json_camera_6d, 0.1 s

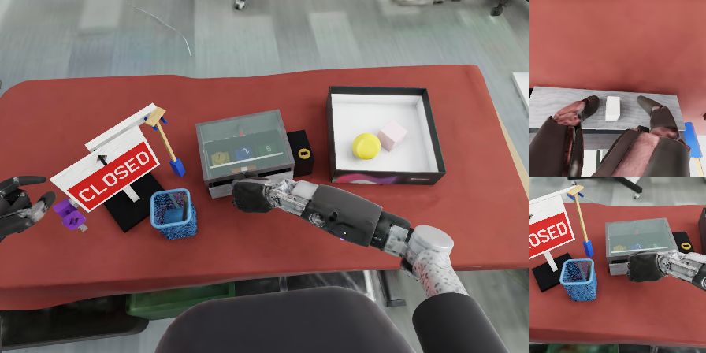R -32 38 815, -24 -17 96, -93 33 -17, 46, tips 19 5 142, 22 75 146, 4 36 88, -12 31 84, -31 31 83. L -373 19 585, 76 -58 30, -65 -63 42, 28, tips 14 18 140, 13 70 146, 15 37 84, 30 31 80, 47 27 75. Camera 766, -1 -46 -89
{"right": {"position": [-0.032, 0.038, 0.815], "rotation": [0.285, 0.929, 0.234, -0.928, 0.329, -0.174], "gripper": 0.046, "thumb": [0.019, 0.005, 0.142], "index": [0.022, 0.075, 0.146], "middle": [0.004, 0.036, 0.088], "ring": [-0.012, 0.031, 0.084], "little": [-0.031, 0.031, 0.083]}, "left": {"position": [-0.373, 0.019, 0.585], "rotation": [0.054, 0.519, 0.853, -0.650, -0.630, 0.424], "gripper": 0.028, "thumb": [0.014, 0.018, 0.140], "index": [0.013, 0.070, 0.146], "middle": [0.015, 0.037, 0.084], "ring": [0.030, 0.031, 0.080], "little": [0.047, 0.027, 0.075]}}

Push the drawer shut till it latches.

{"right": {"position": [-0.034, 0.027, 0.817], "rotation": [0.284, 0.929, 0.239, -0.930, 0.327, -0.168], "gripper": 0.053, "thumb": [0.019, 0.005, 0.142], "index": [0.022, 0.074, 0.146], "middle": [0.004, 0.036, 0.088], "ring": [-0.012, 0.031, 0.084], "little": [-0.031, 0.031, 0.083]}, "left": {"position": [-0.373, 0.019, 0.585], "rotation": [0.055, 0.518, 0.854, -0.649, -0.631, 0.424], "gripper": 0.034, "thumb": [0.014, 0.019, 0.140], "index": [0.013, 0.070, 0.146], "middle": [0.015, 0.037, 0.084], "ring": [0.030, 0.031, 0.080], "little": [0.047, 0.027, 0.075]}}
